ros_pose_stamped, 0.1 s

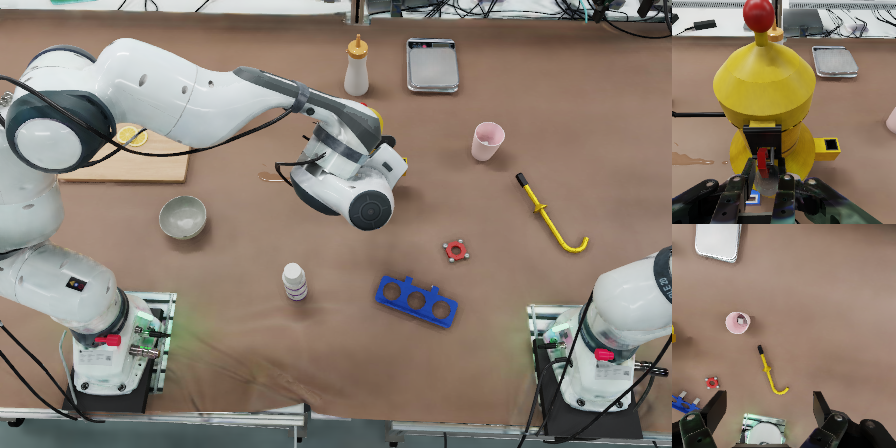R 506 -494 455, -10 -1 -100, 19 -98 -1, 84. L 327 -15 193, 70 3 -71, 3 -100 -1, 23. Camera -285 17 1158, 44 2 -90, 3 -100 -1
right_pose: {position: {x: 0.5055, y: -0.4941, z: 0.4554}, orientation: {x: 0.994, y: 0.097, z: -0.048, w: 0.000}}
right_gripper: {position: 0.0842}
left_pose: {position: {x: 0.3271, y: -0.0145, z: 0.1925}, orientation: {x: -0.925, y: -0.011, z: -0.380, w: 0.011}}
left_gripper: {position: 0.0231}

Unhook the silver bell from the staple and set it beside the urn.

left_pose: {position: {x: 0.2918, y: -0.0167, z: 0.1913}, orientation: {x: -0.924, y: -0.011, z: -0.382, w: 0.012}}
left_gripper: {position: 0.0000}
